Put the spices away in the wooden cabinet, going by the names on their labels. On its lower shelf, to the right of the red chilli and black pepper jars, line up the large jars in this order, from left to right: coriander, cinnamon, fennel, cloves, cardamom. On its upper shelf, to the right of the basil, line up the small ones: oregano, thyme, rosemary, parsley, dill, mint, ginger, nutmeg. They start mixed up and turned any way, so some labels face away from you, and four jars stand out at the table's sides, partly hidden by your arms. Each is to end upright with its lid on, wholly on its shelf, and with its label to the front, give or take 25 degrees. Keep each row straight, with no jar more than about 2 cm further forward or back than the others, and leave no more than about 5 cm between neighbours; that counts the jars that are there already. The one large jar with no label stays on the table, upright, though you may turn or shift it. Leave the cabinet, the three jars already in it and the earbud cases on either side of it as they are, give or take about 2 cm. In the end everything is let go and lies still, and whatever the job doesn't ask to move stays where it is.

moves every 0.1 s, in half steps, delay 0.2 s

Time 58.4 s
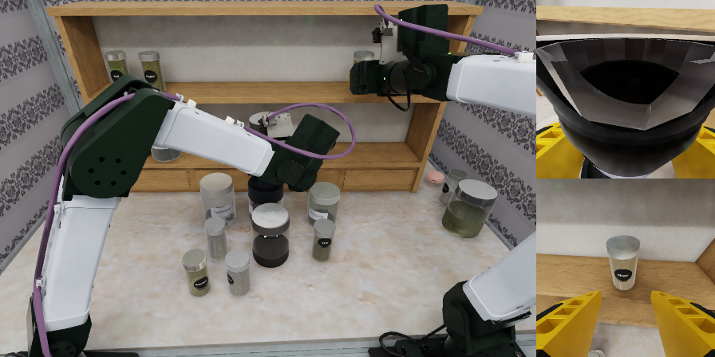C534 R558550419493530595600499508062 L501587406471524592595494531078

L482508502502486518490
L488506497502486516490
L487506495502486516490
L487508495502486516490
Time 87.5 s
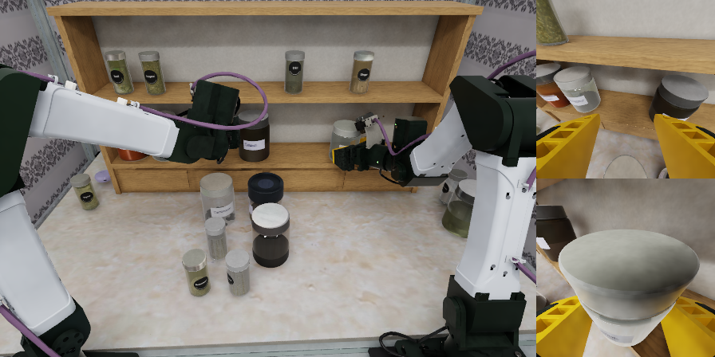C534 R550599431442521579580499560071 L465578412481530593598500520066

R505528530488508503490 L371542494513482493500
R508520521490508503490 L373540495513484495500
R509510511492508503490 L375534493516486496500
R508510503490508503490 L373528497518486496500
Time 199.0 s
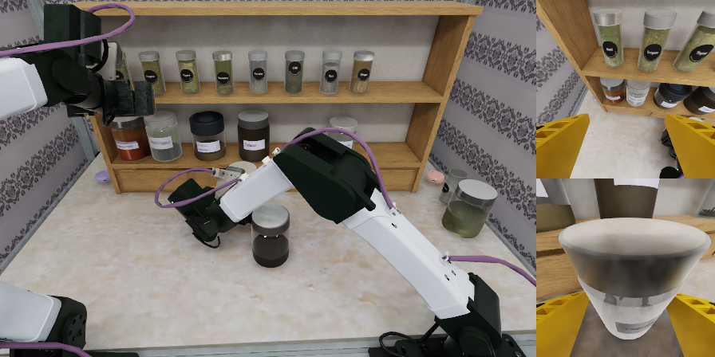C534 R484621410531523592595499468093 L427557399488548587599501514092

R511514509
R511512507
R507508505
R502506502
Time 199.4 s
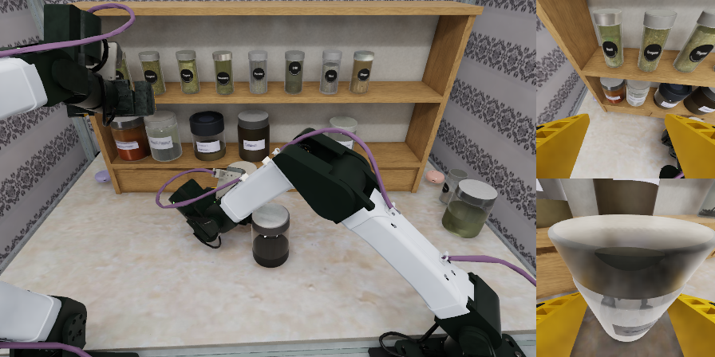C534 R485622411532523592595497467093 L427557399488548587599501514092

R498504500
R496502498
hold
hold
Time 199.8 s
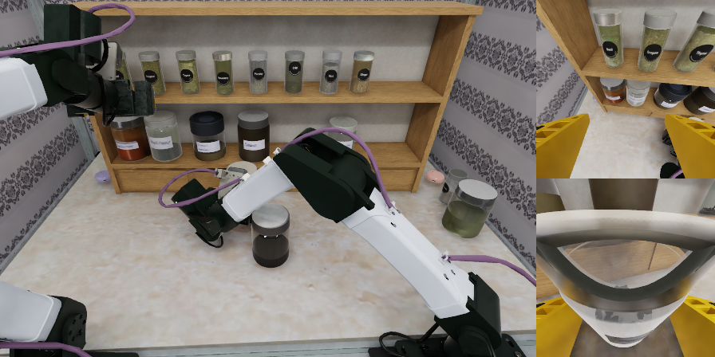C534 R486623411533524591594497467093 L427557399488548587599501514092

hold
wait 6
R500498498500500502460
R500500498500500502460
R500498498500500500460
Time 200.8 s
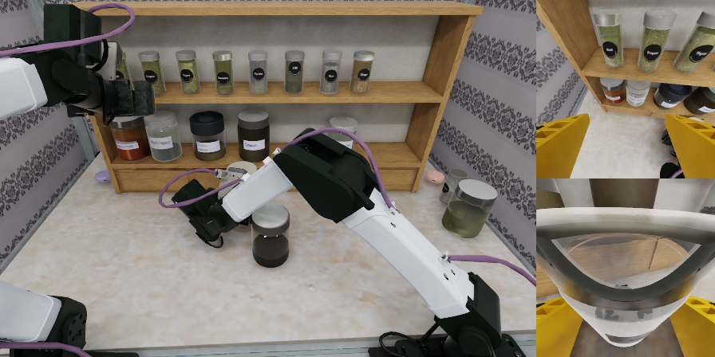C534 R486623411532524591594496467086 L427557399488548587599501514092

R500500500500500500460
R500500500500500500460
R503482494
R505466487500502500490
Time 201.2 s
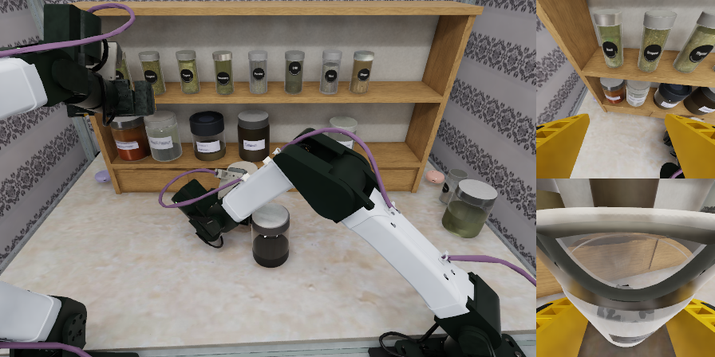C534 R486623411532524591594497467080 L427557399488548587599501514092

R508450483
R508432483
R504426483
R499422488
R495424492505498508490
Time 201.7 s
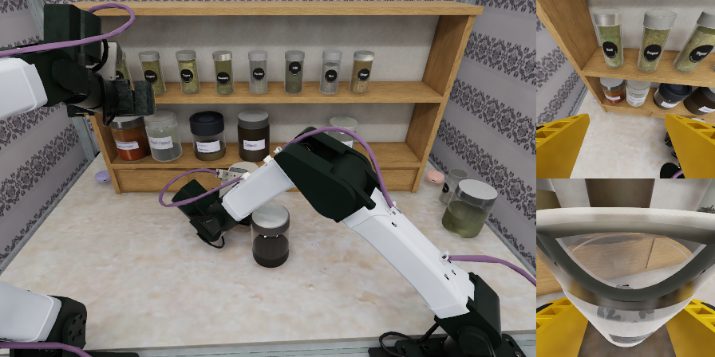C534 R487623410534525591594494466080 L427557399488548587599501514092

R494424497507498511490
R492426497507500511490
R492430497507500511490
R492432497507500511490
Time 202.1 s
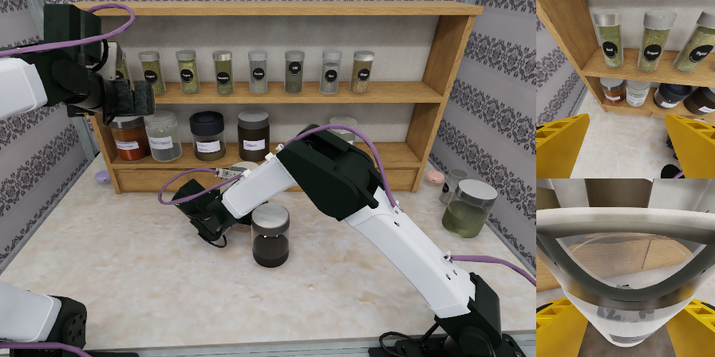C534 R488622409534526590594491467080 L427557399488548587599501514092

R490430499509500513490
R490434499509500513490
R492448499507500509490
R496470500505500506490
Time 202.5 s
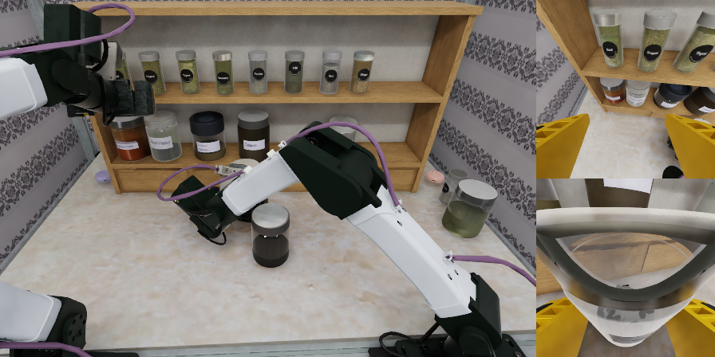C534 R488620409534526590594491467080 L427557399488548587599501514092

R500494500
R502504502
R502506502
R502506502
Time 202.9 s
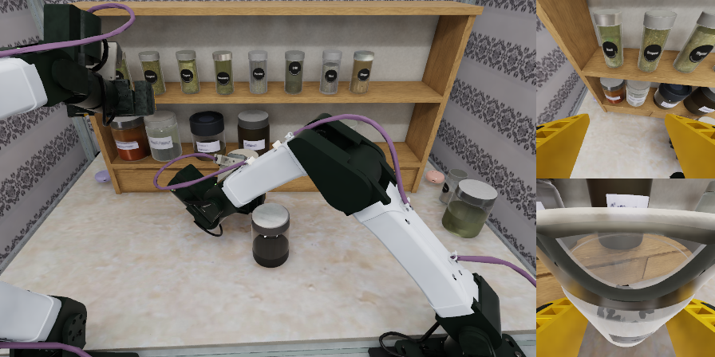C534 R487613409532525591595497467080 L427557399488548587599501514092

R502504502
R502504502
R502504502
R502504502
R502504500
R502504500
R506480499497500494490
R510454497495500490490
R522418500497498494490
R532380503500496502490
R547372505505496510490
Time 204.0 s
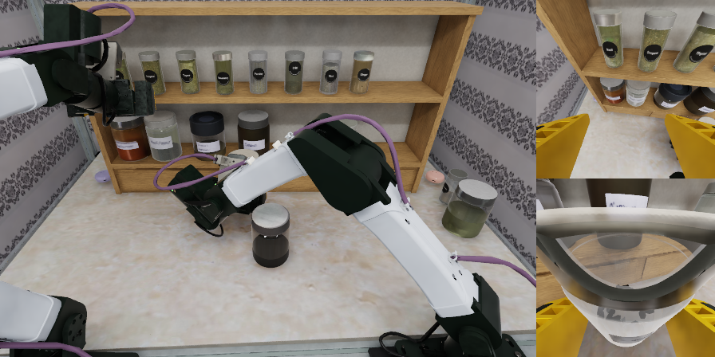C534 R487613409533525591594494467080 L427557399488548587599501514092

R557392508507494513490
R582438511505494512490
R598472512501490506490
R616484510498488502490
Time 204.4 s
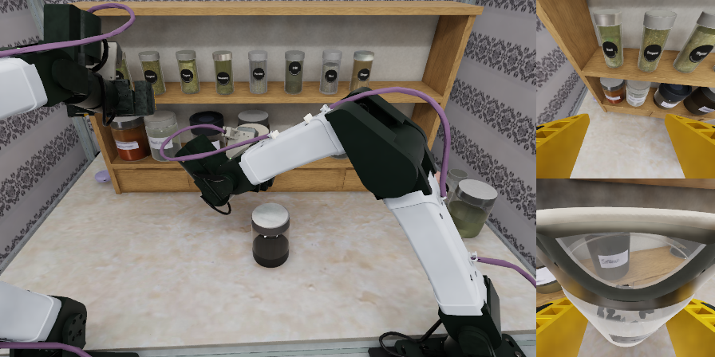C534 R492595408531523592595500468080 L427557399488548587599501514092

R625474507500486504490
R631464506501484506490
R631462504503482506490
R627468503500480504490
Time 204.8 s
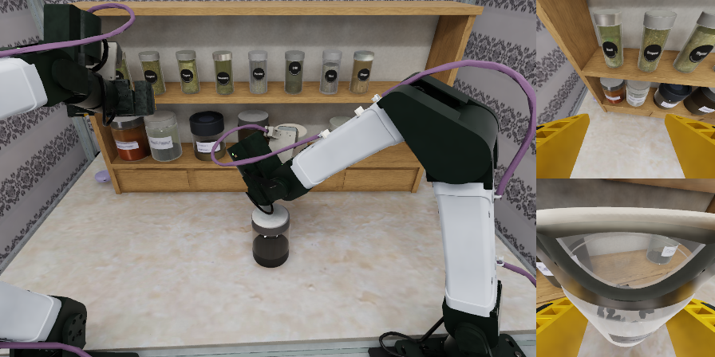C534 R518595406532524592595496468080 L427557399488548587599501514092

R623478501498476502490
R619482501498476502490
R619484499498476502490
R609480500502480504490
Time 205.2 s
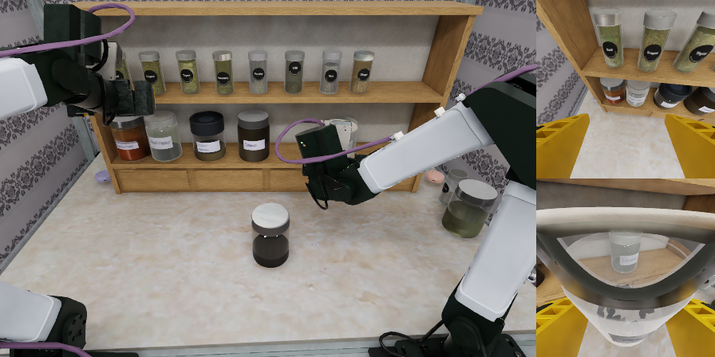C534 R545592405532526591595495469080 L427557399488548587599501514092

R599476502507482505490
R571476521511486507490
R550480537513488507490
R523496548509490505490
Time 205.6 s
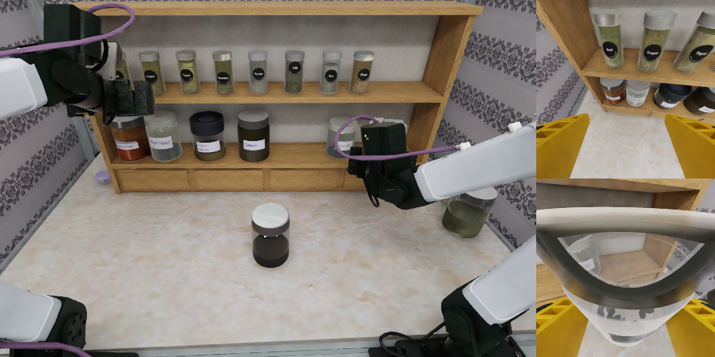C534 R569590403534527590594495466080 L427557399488548587599501514092

R511516551502492502490
R495514543500490500490
R485492534504488504490
R483468530513488505490
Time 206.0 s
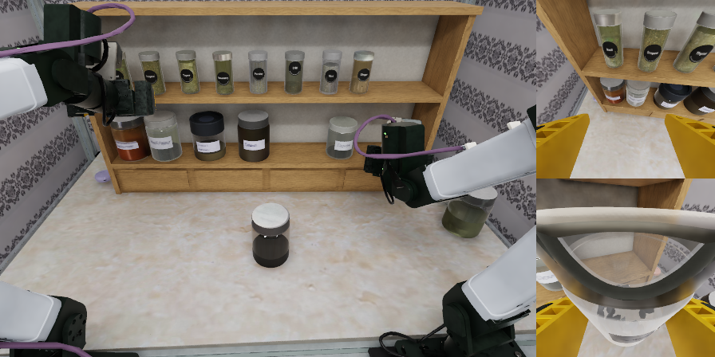C534 R578594407537529588593495463080 L427557399488548587599501514092

R483464528513488505490
R485470526513490505490
R484472524511490505490
R486476522511492505490
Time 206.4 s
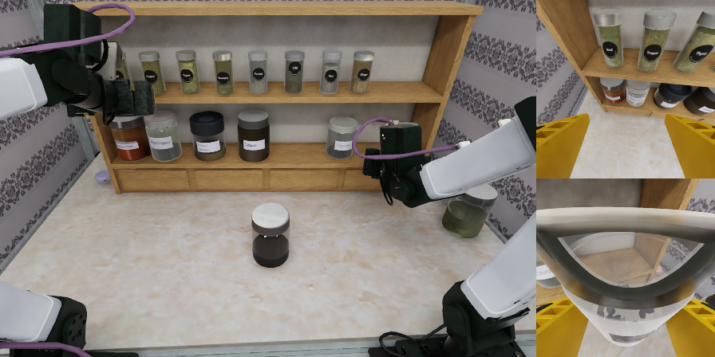C534 R578595408536530588593494464080 L427557399488548587599501514092

R489486513506494503490
R495498507
R498504502
hold
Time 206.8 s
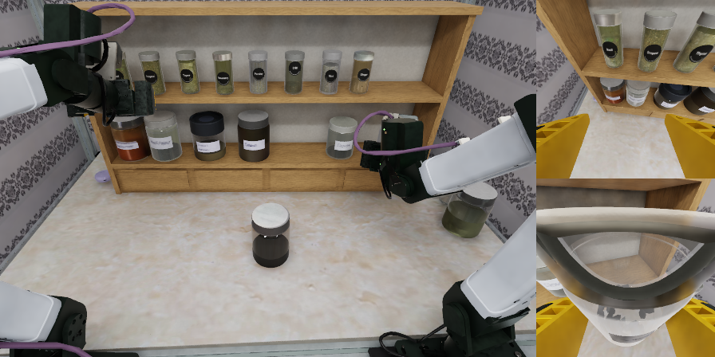C534 R576591410533526591594498467080 L427557399488548587599501514092

hold
hold
hold
R505500524502498500490
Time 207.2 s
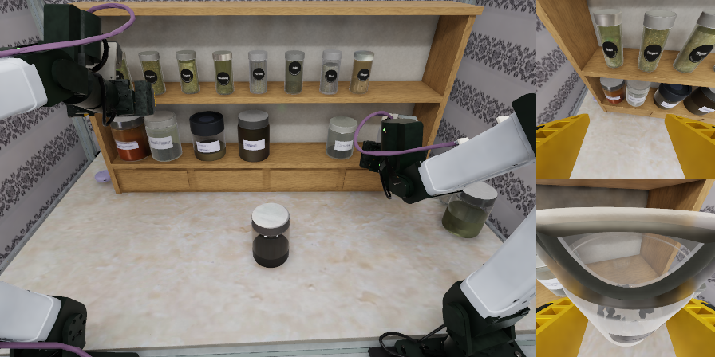C534 R576591411532526591595499467080 L427557399488548587599501514092

R509500547506496501490
R513508563506496501490
R509512563504496502490
R504516558502496500490
R502516554500498500490
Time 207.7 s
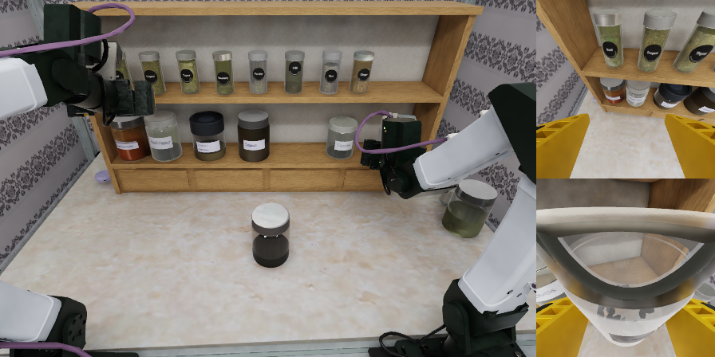C534 R578594418532526591594498467080 L427557399488548587599501514092

R503520548
R505524546498498500490
R504522542496498498490
R504518542
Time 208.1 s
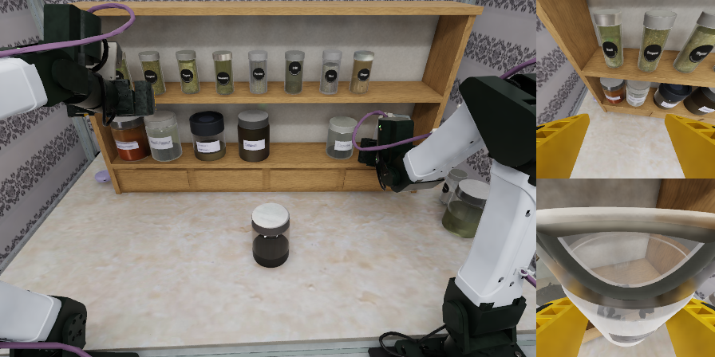C534 R579598426532527591594498467080 L427557399488548587599501514092

R502522536
R499524530494498499490
R499528524492500501490
R498530522492500499490
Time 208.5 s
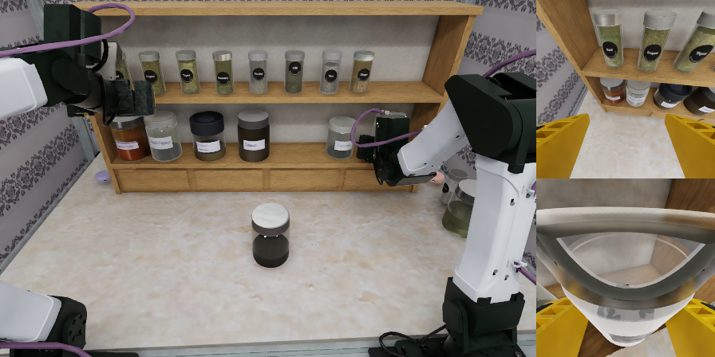C534 R580599434532526591594498467080 L427557399488548587599501514092

R499518512494500501490
R500506502496500500490
R502506496
R502508496
